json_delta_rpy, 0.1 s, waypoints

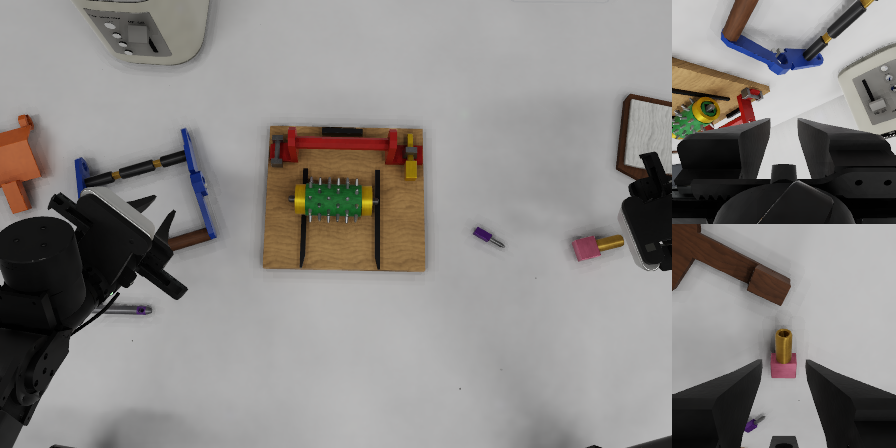R 325 -392 63, -3 12 -99, -97 -25 0, 38. L 326 219 134, 73 -30 -61, 56 78 28, 25. Camera 160 5 759, 24 0 -97, 2 -100 0

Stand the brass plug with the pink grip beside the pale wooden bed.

{"right": {"position": {"x": -0.9, "y": 2.8, "z": -28.4}, "rotation": {"roll": -0.3, "pitch": 0.2, "yaw": 0.0}}, "left": {"position": {"x": -0.1, "y": 0.0, "z": 0.6}, "rotation": {"roll": 0.0, "pitch": -0.3, "yaw": -0.3}, "grip": 0.30}}
